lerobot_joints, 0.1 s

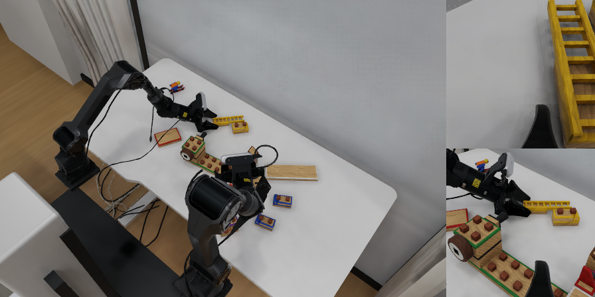R joints 0 86 -21 -60 -53 25, 296 -138 236, 60 71 -36, 76 -64 -1, 53. L joints -4 146 -74 47 -44 -17, 515 153 19, 65 -57 -50, -66 -75 0, 54. Camera -242 -561 1182, 46 40 -79, 66 -75 0
{"right_j1.pos": -0.3, "right_j2.pos": 86.2, "right_j3.pos": -20.5, "right_j4.pos": -59.8, "right_j5.pos": -53.0, "right_j6.pos": 25.1, "right_grip.pos": 53, "left_j1.pos": -4.2, "left_j2.pos": 145.7, "left_j3.pos": -74.4, "left_j4.pos": 47.3, "left_j5.pos": -43.7, "left_j6.pos": -16.5, "left_grip.pos": 54}

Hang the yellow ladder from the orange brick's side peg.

{"right_j1.pos": -0.3, "right_j2.pos": 86.2, "right_j3.pos": -20.5, "right_j4.pos": -59.8, "right_j5.pos": -53.0, "right_j6.pos": 25.1, "right_grip.pos": 53, "left_j1.pos": -4.2, "left_j2.pos": 145.7, "left_j3.pos": -74.4, "left_j4.pos": 47.3, "left_j5.pos": -43.7, "left_j6.pos": -16.6, "left_grip.pos": 11}
